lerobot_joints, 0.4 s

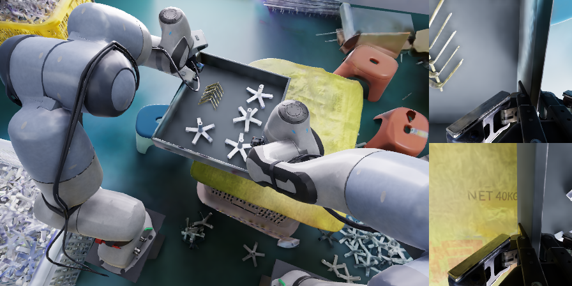R joints 21 -2 12 -150 -5 153 39, 388 -62 499, 10 2 -100, 4 100 2, 10. L joints 8 19 -6 -122 2 156 4, 635 329 500, 24 -1 -97, 4 100 0, 10. Camera 6 3 1322, 40 13 -91, 35 -94 1
{"right_j1.pos": 20.8, "right_j2.pos": -2.3, "right_j3.pos": 11.8, "right_j4.pos": -149.5, "right_j5.pos": -4.9, "right_j6.pos": 152.5, "right_j7.pos": 39.4, "right_grip.pos": 11, "left_j1.pos": 8.3, "left_j2.pos": 19.4, "left_j3.pos": -6.1, "left_j4.pos": -121.8, "left_j5.pos": 1.7, "left_j6.pos": 155.5, "left_j7.pos": 3.8, "left_grip.pos": 11}

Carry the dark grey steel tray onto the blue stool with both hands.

{"right_j1.pos": 26.6, "right_j2.pos": 7.7, "right_j3.pos": 16.2, "right_j4.pos": -135.6, "right_j5.pos": -10.1, "right_j6.pos": 145.7, "right_j7.pos": 57.4, "right_grip.pos": 0, "left_j1.pos": 17.3, "left_j2.pos": 25.6, "left_j3.pos": -7.9, "left_j4.pos": -113.2, "left_j5.pos": -2.9, "left_j6.pos": 152.8, "left_j7.pos": 19.6, "left_grip.pos": 0}
